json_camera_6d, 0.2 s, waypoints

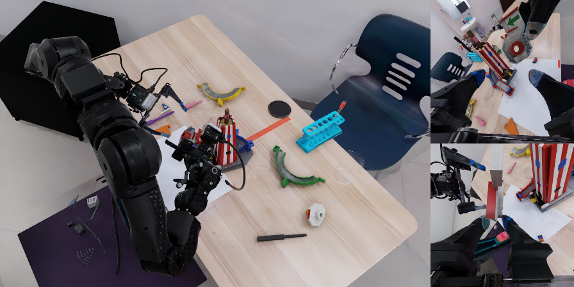R -80 8 1088, -29 -32 90, 78 48 41, 23. L -111 -60 1137, 84 54 3, -54 84 -9, 83. Camera 1094, 1 -57 -82
{"right": {"position": [-0.080, 0.008, 1.088], "rotation": [0.562, -0.820, -0.108, 0.775, 0.477, 0.414], "gripper": 0.023}, "left": {"position": [-0.111, -0.060, 1.137], "rotation": [0.073, -0.065, -0.995, -0.539, 0.837, -0.094], "gripper": 0.083}}

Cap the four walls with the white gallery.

{"right": {"position": [-0.090, 0.006, 1.092], "rotation": [0.575, -0.812, -0.102, 0.760, 0.484, 0.434], "gripper": 0.000}, "left": {"position": [-0.123, -0.053, 1.122], "rotation": [-0.091, -0.010, -0.996, -0.586, 0.809, 0.046], "gripper": 0.084}}
